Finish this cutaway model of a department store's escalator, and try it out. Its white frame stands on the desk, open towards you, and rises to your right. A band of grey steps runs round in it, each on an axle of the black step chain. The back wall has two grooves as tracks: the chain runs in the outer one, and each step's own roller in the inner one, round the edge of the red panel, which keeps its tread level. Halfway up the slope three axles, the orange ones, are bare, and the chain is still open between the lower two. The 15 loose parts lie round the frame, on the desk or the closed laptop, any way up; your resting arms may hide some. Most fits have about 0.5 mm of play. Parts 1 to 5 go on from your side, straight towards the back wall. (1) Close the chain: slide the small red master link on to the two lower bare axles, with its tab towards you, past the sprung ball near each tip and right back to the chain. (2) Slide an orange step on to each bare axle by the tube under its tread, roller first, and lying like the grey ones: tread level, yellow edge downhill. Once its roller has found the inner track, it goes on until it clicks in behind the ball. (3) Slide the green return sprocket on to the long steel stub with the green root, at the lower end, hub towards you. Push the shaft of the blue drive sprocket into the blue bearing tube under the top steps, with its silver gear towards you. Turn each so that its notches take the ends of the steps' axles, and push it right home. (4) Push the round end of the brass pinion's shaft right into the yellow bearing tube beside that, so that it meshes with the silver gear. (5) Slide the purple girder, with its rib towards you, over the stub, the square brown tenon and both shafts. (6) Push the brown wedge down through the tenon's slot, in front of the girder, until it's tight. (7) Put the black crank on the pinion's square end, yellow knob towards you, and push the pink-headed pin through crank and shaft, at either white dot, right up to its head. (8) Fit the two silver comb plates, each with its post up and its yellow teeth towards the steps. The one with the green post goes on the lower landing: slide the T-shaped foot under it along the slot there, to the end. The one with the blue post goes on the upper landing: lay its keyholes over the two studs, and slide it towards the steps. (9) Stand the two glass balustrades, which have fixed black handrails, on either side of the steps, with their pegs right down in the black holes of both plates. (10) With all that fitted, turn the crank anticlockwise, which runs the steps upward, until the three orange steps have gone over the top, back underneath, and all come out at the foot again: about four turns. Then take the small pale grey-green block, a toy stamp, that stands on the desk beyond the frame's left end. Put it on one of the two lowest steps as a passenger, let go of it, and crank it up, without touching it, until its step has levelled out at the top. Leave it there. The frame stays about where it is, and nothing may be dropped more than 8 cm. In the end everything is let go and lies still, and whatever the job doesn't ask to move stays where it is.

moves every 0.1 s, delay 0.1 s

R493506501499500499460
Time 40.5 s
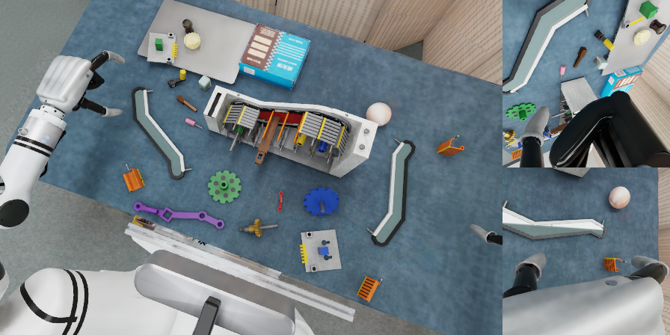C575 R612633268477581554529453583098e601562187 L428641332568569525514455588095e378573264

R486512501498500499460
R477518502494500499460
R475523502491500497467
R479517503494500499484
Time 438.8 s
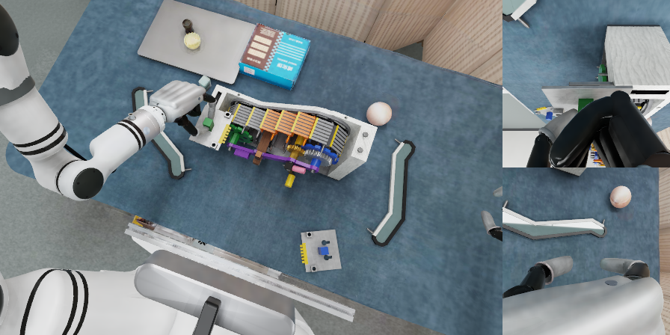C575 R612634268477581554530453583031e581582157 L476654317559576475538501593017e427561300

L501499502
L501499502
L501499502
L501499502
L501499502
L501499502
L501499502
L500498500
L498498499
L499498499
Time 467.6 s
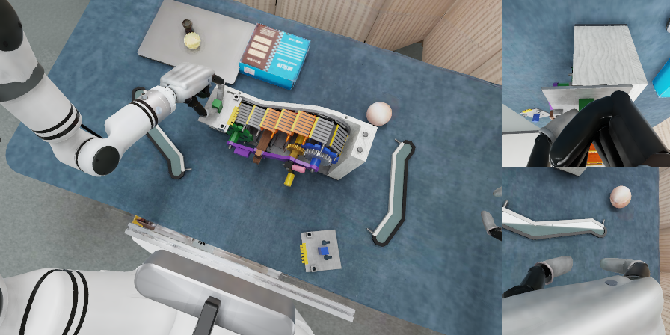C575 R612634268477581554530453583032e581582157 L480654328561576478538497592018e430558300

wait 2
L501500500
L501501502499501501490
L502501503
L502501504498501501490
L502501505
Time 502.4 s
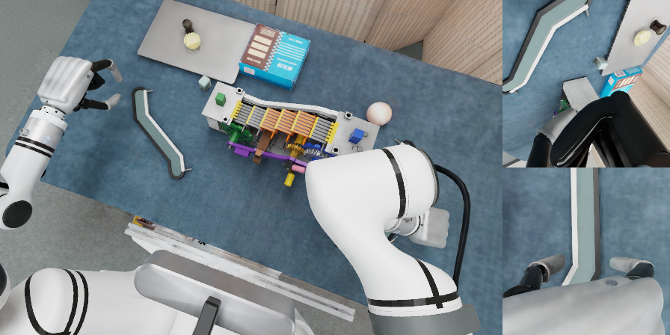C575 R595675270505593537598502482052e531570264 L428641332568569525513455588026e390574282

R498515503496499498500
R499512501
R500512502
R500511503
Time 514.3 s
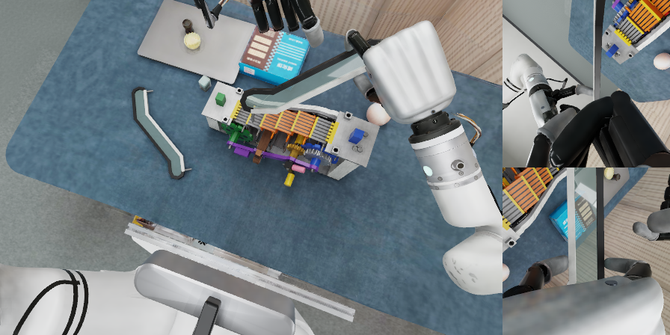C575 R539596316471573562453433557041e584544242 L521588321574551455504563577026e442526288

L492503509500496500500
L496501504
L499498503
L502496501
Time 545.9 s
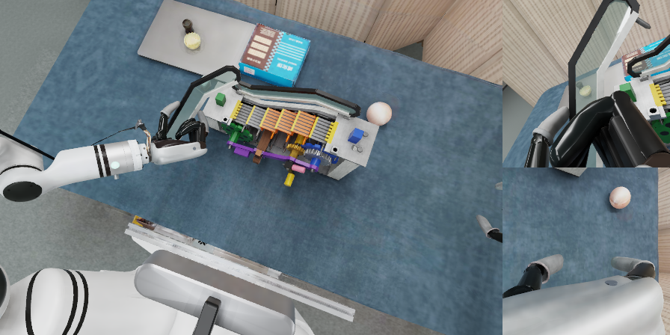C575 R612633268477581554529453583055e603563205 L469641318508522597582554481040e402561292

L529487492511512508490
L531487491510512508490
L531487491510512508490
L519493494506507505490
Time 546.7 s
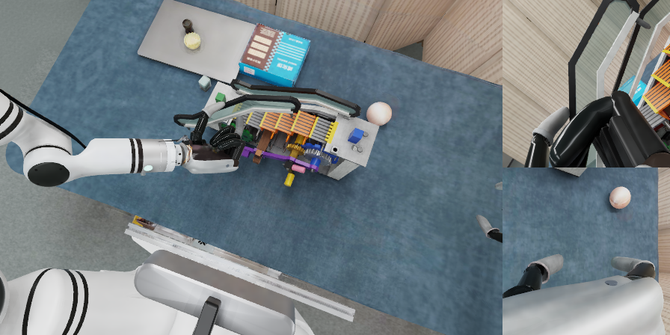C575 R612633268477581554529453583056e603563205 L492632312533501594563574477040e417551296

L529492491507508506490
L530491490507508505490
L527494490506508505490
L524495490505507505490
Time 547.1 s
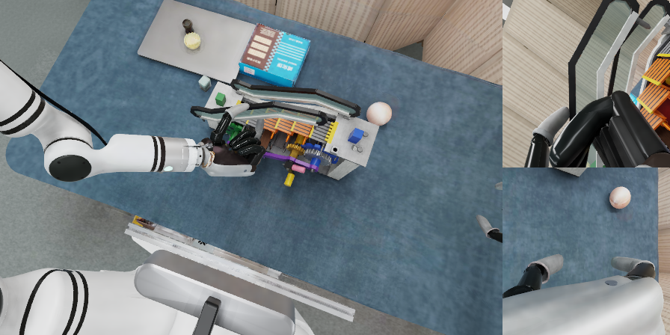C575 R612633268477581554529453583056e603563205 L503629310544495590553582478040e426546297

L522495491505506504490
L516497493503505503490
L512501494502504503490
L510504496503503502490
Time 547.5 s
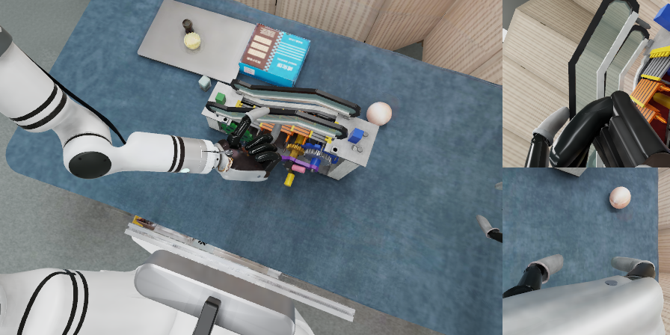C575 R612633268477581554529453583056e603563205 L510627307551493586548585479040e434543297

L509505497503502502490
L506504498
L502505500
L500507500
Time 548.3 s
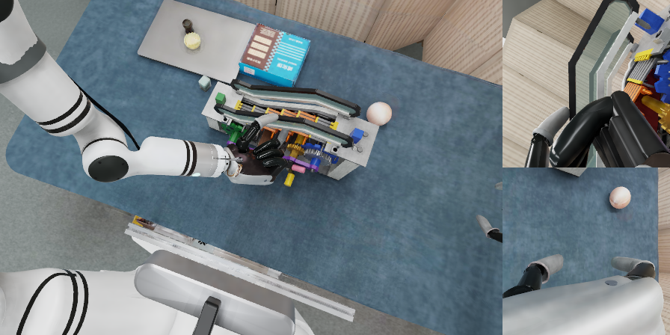C575 R612633268477581554529453583056e603563205 L513632306552491585546587480040e439546298

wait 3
L499502500
L499504500500501500490
L500505500
L500505499
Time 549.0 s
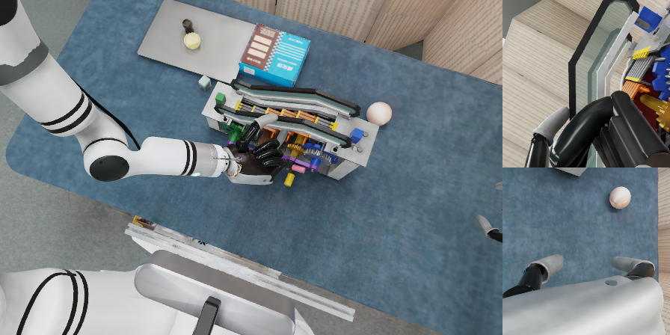C575 R612633268477581554529453583056e603563205 L513633307553491584546587480040e439548299

L500505499
L499504500
L499504500
L500503499
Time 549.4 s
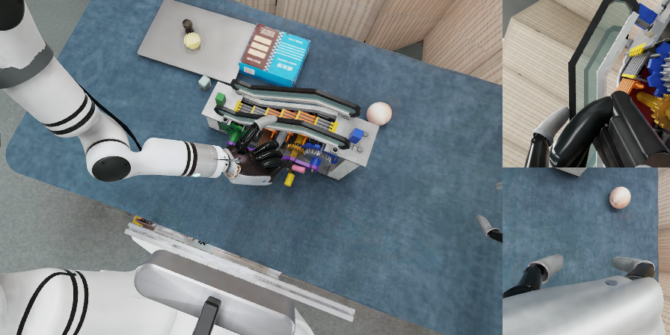C575 R612633268477581554529453583056e603563205 L513634306553491584546587480040e439549299

L500503500
L500503500
L500503500
L500503500
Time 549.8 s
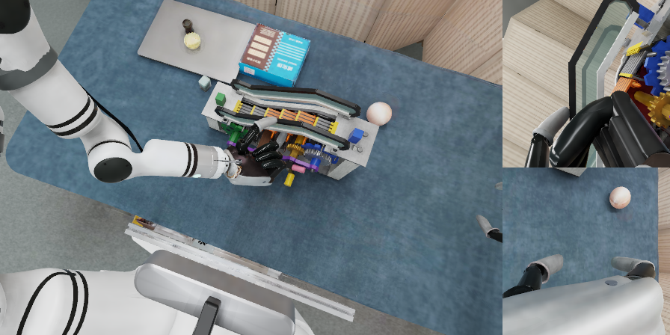C575 R612633268477581554529453583056e603563205 L513635306553491584546586480040e439550299

L500502500
hold
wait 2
L500502500
L500503500
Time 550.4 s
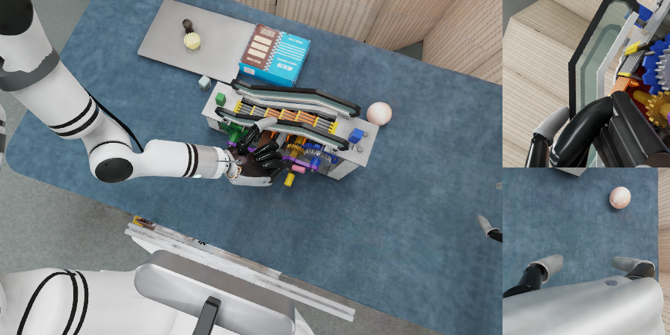C575 R612633268477581554529453583056e603563205 L513636306553491584546587480040e439551299

L500505500
L500507500
L500506500
L500504500
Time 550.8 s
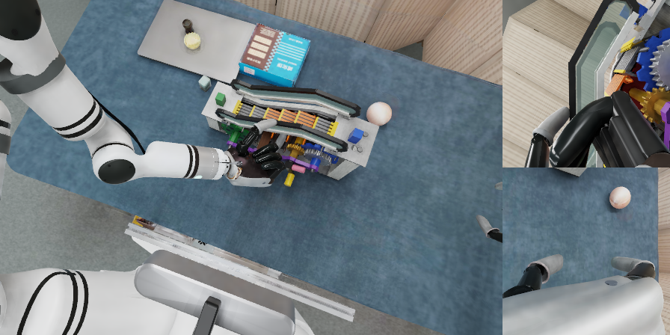C575 R612633268477581554529453583056e603563205 L513638307553491584546587480040e439553300

L500503500
hold
hold
L500500500
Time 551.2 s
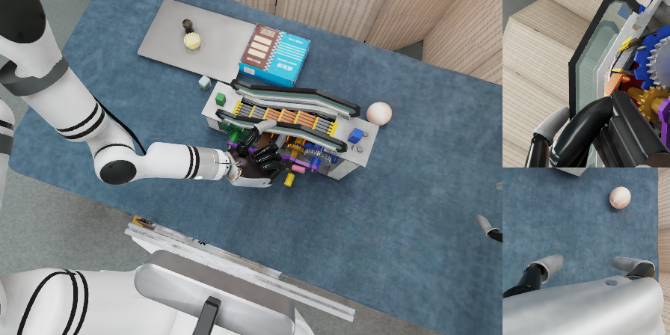C575 R612633268477581554529453583056e603563205 L513639307553491584546587480040e439554300

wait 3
L500500500500500500516
L500500500500500500516
L500500500500500500512
L500500500500500500505
hold
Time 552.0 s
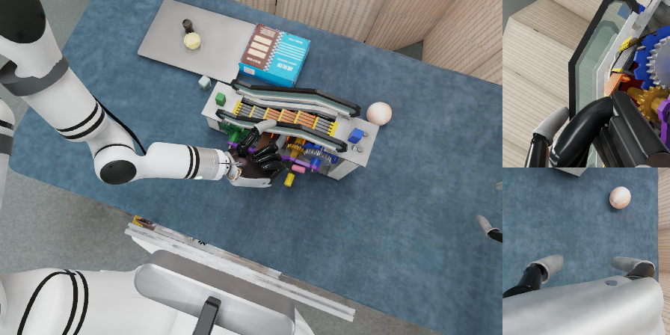C575 R612633268477581554529453583056e603563205 L513639307553491584546587480044e439554300

hold
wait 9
R491502501501498497469 L496500491
R481504503502496493469 L491500482
R470506504503493491490 L482502479497496500500
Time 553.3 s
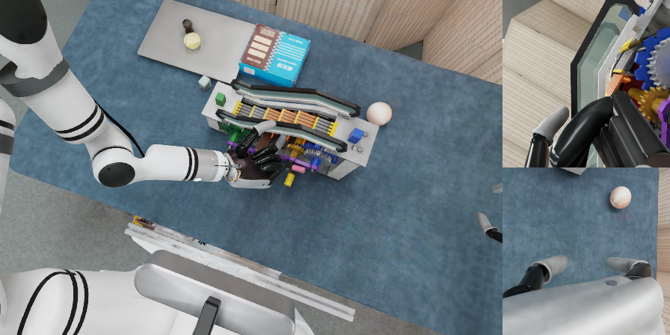C575 R608634269480581555524450583028e603566206 L512638303554490584546587481044e439555300

R465506505503491489500 L475502485495492499500
R475505504502494493500 L481502491496494499500
R474504504503494493500 L480501500494492498500
R469505505503492489500 L475500507492488497500
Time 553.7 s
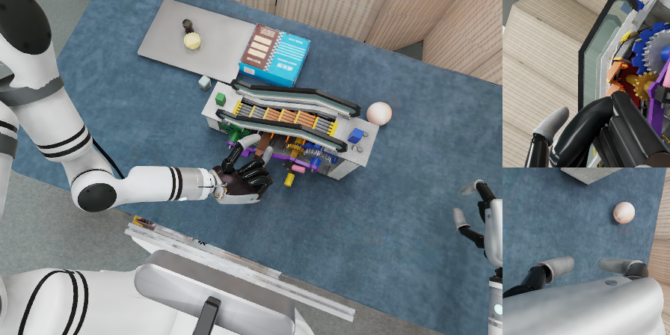C575 R597636270487582556508444583028e602572206 L504639299545495589550584480044e435560301

R472504504502493493500e498512494 L478500507494490498500
R473503505503493492500e498510492 L479499508494490498500
R469504505503492489500 L475499509492487497500
R473503504502493493500 L479500508494490498500
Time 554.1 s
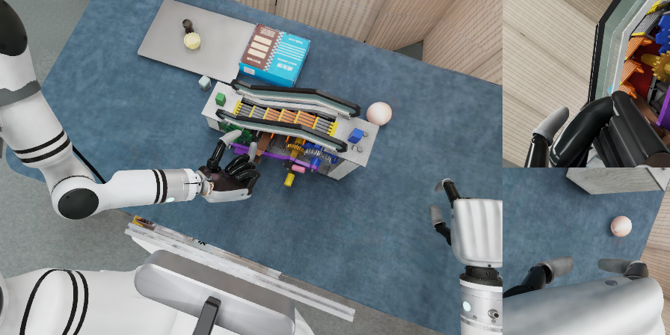C575 R585638271493581558490441580028e601578206 L494639302529504596557580480044e427561300

R473502504502493492500 L479500508494490497500
R468503506503492489500 L475499510492488496500
R471502505503493493500e497510496 L480500508494490497500
R472502504503493492500e498508495 L482499508495490496500
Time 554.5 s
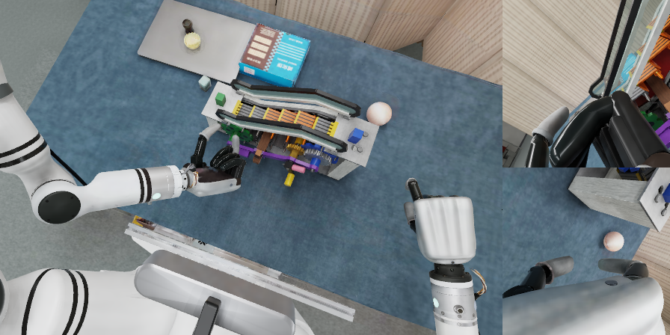C575 R573639273497579561475440576028e599583208 L485639305515511598563575482044e419562299

R469503504503492489500 L478500509492488495500
R473503504502493493500 L482499508494490497500
R473502505502493492500 L484499507494491497500
R468503506502492488500 L481499507492488495500
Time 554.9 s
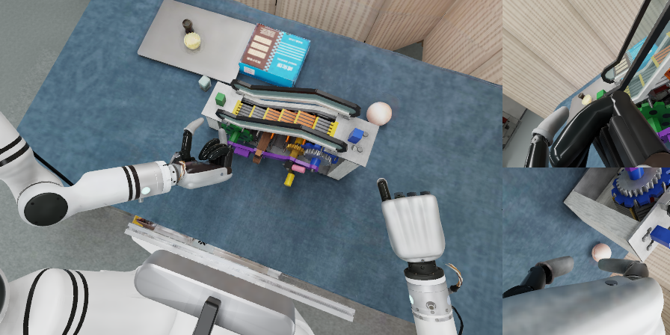C575 R564640274504576565459442570028e598586208 L477640308501521598571569484044e412561297

R471503504502493493500 L485498506495490497500
R472504504502493493500 L486498506495490496500
R468505505503491488500 L483498507492488494500
R472504504502492492500 L486498507494490496500
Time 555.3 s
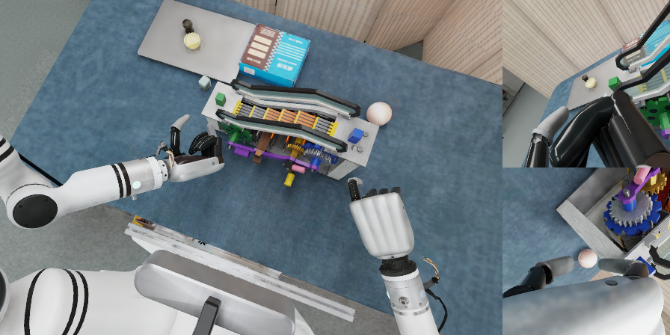C575 R551642276508572569443447563028e596590212 L470640311488531594578561489044e407561294

R472505504502493492500e496506504 L488498506495491496500
R468507505502492489500e495508505 L485498507493488494500
R472506503501493492500 L487497506495491496500
R474507504502493492500 L488497506495491495500
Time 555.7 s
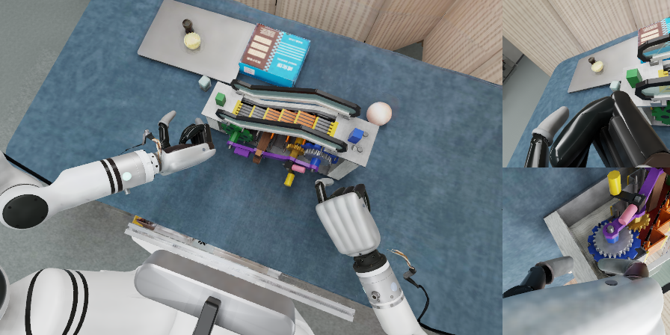C575 R540645277510569571431454555028e594593215 L464640314479540589584555496044e403559292

R469510505503492489500 L487499506493489494500
R472509504502493491500 L489498506495491495500
R473511505502493492500 L489498506495491494500
R471515507503493490500 L487499506493489493500
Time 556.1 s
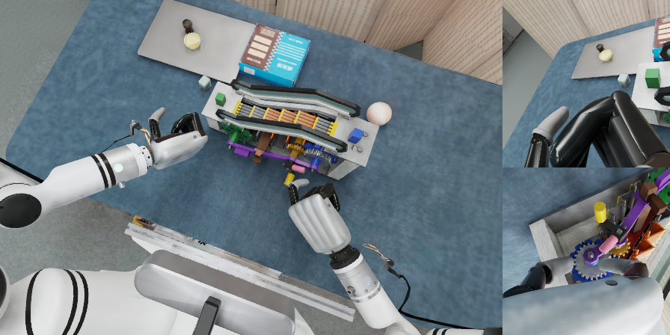C575 R529648278512564576420462546028e591596219 L459640315471550581589546503044e400557290

R475514505502494492500 L488498506495491494500
R484516507501496495500 L487498507495491493500
R491521511501497496500 L485499508493488490500
R496521510 L483499510493487489500
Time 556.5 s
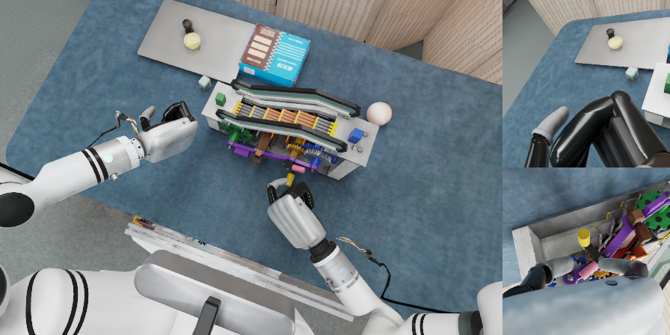C575 R522656281513561578413468539028e586601222 L453640318466562571592536513044e396555287

R499517509 L483498510493487489500
R500513507 L483498510493488489500
R501510506 L484498509493488489500
R501504503 L484498509494488489500
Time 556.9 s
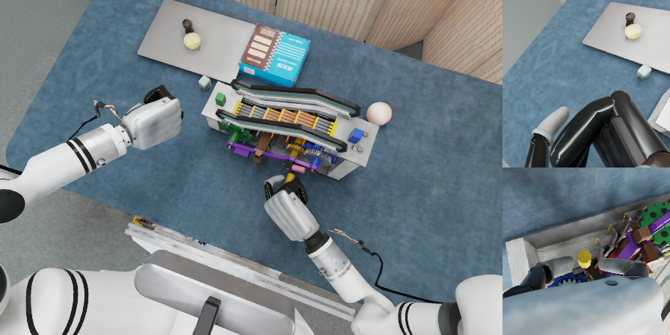C575 R521662284513561578413469538028e583604223 L447641320466576556594522527045e393553283

R500501501 L484498509494488488500
L484499509494488487500
L485499509494489487500
L485499509494489487500
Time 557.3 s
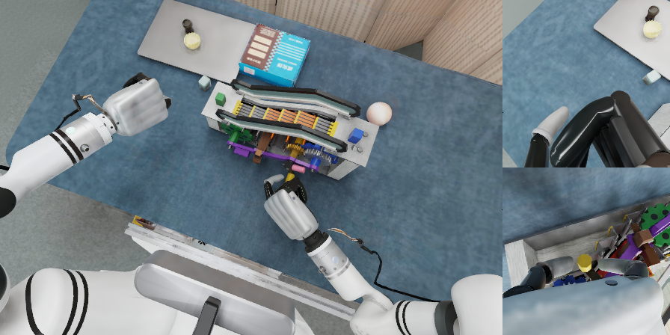C575 R521662284513561578413469538028e582605223 L440641323474587542590506543045e389552280

L485498509494489487500
L486498508495490487500
L487498508495490487500
L488499507495490486500
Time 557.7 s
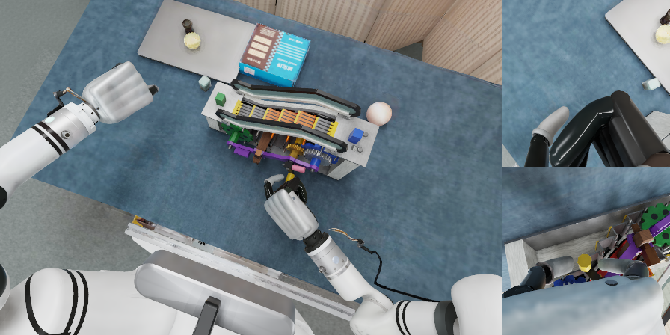C575 R521662284513561578413469538028e582605223 L435641326488594530582493556045e387552277

L488499507495490485500
L489500506495490485500
L490500506496491485500
L492500505496491485500
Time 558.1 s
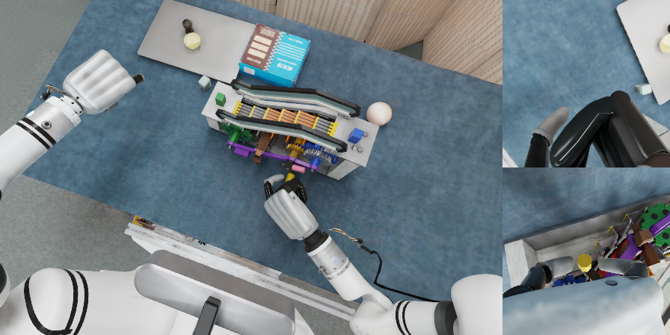C575 R521662284513561578413469538028e582605223 L430641328506597523570479569045e385553275

L492500504496492486500
L495500503498495491500
L496500503498495490500
L498500503496493485500
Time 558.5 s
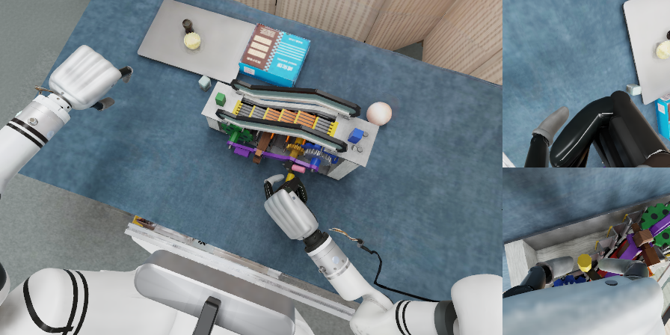C575 R521662284513561578413469538028e582605223 L428641330522596520558471576045e383557273

L496500503497492484500
L498501503497491483500
L499501502497492483500
L500501502497492483500
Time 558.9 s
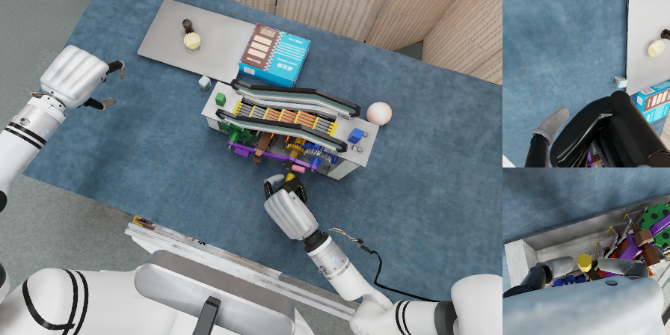C575 R521662284513561578413469538028e582605223 L427641331543588520540462583045e381562271

L500501502497493483500
L501501501498493482500
L500500501499493482500
L501501501498493482500
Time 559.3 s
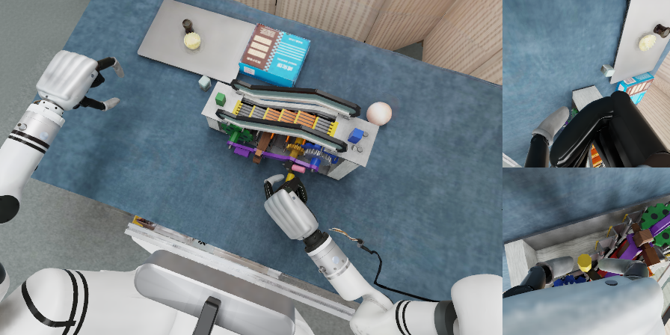C575 R521662284513561578413469538028e582605223 L428641331563574523520456588045e380569268

L500501501499496490500
hold
hold
hold
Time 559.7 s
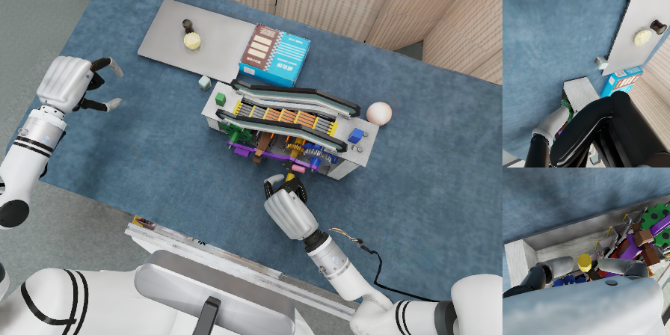C575 R521662284513561578413469538028e582605223 L428641331568569525514455588045e379573267

R501500501500500500493
R501501502500500500493
R500501502500500500492
R499501501500500500494
R499500501500499500484
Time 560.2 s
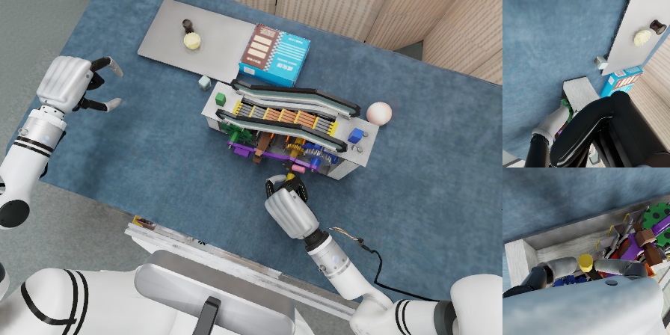C575 R522663284513561578413469539017e582605223 L428641331568569525513455588045e379573267

R500500501500499500485
R500500500500500500491
R500500500500500500491
R500500500500500500491
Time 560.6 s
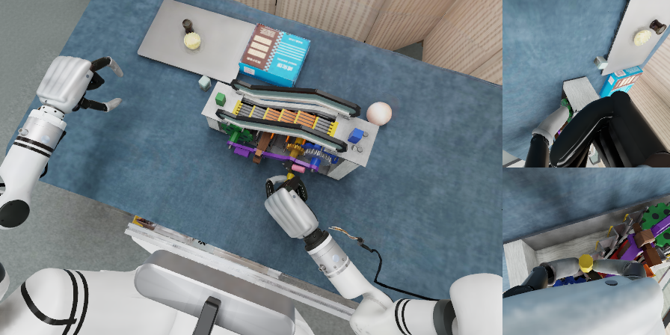C575 R522663285513561578413469538013e582605223 L428641331568569525513455588045e379573267

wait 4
R502499499
R504498498
R506496497
R507494496
R508490496
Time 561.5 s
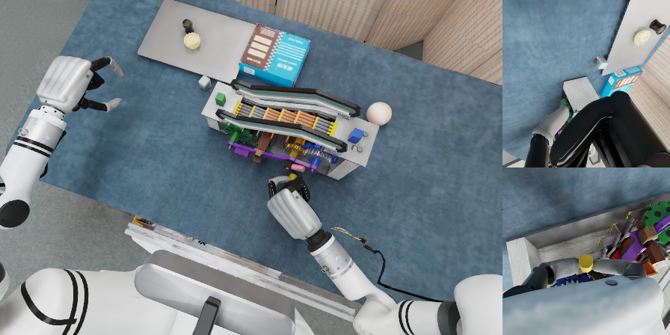C575 R524661284513561578413469538013e584603223 L428641331568569525513455588045e379573267

R509486496
R507483497
R504482498
R499481500
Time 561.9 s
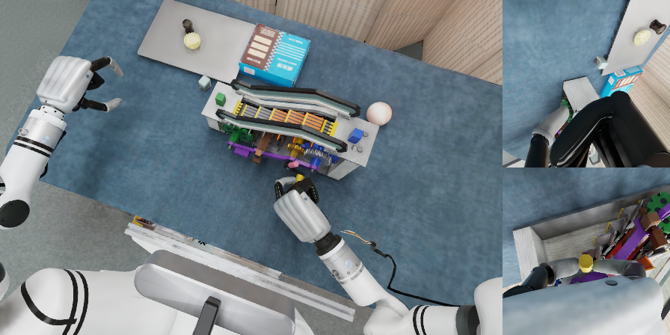C575 R526655283513561578413469539013e587599223 L428641331568569525513455588045e379573267

R496482502
R493483504
R490484506
R486486507
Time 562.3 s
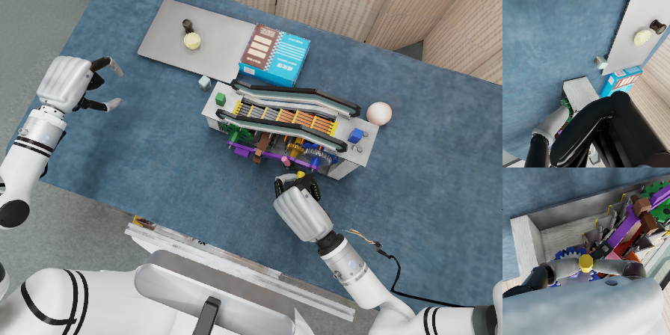C575 R524649283513561578413469539013e589595225 L428641331568569525513455588045e379573267

R485490508
R484495508
R483498508
R484502508
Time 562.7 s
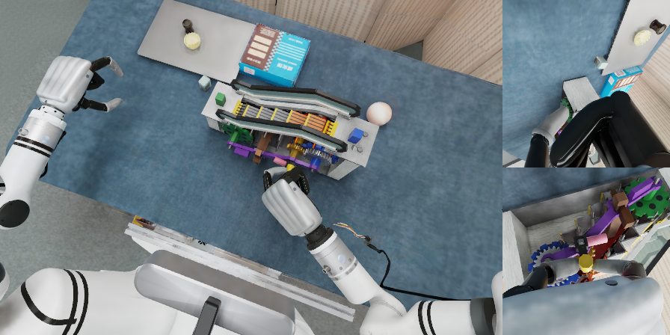C575 R518646286513561578413469538013e588595227 L428641331568569525513455588045e379573267

R484505508
R486510507
R487512507
R490514505
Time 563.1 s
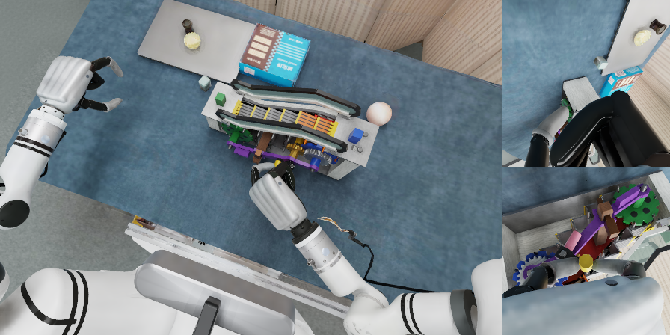C575 R512650289513561578413469538013e584599229 L428641331568569525513455588045e379573267

R493515504
R497516502
R499516501
R502516499
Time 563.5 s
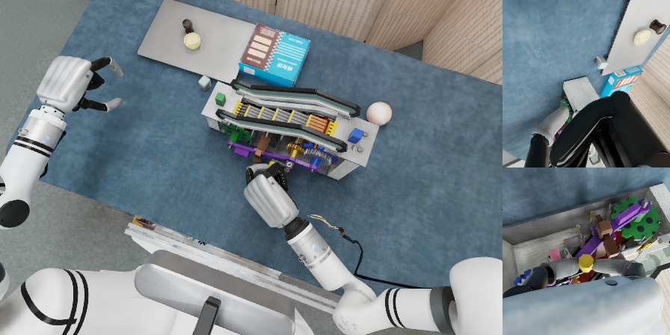C575 R511656289513561578413469538013e580604228 L428641331568569525513455588045e379573267

R505516497
R509517495
R512515494
R515511492
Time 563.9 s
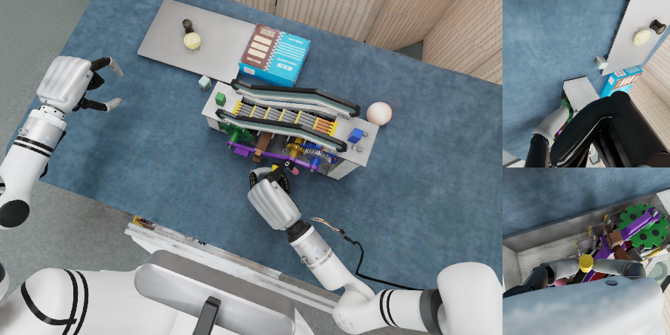C575 R514662288512560579413468538013e579606226 L428641331568569525513455588045e379573267

R516508492
R517503492
R517499492e511494490
R516495492e513491491
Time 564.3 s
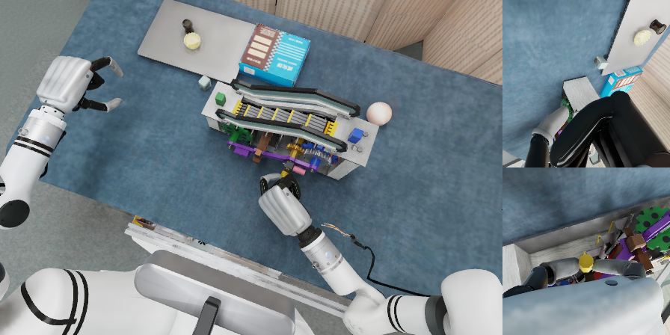C575 R520663285512561578413469538013e581605224 L428641331568569525513455588045e379573267

R515492493
R513488494
R511485495
R507483497
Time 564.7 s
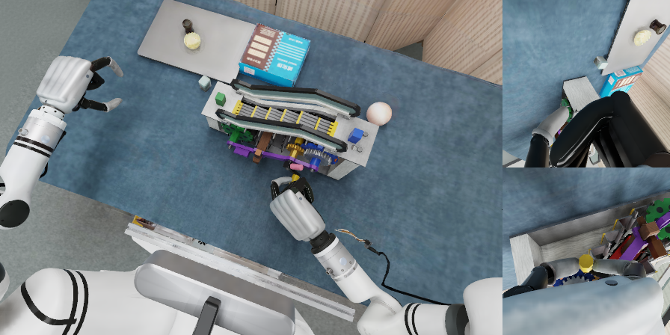C575 R525659283513561578413469539013e586601222 L428641331568569525513455588045e379573267

R504482499
R500482501
R497482502
R493483504
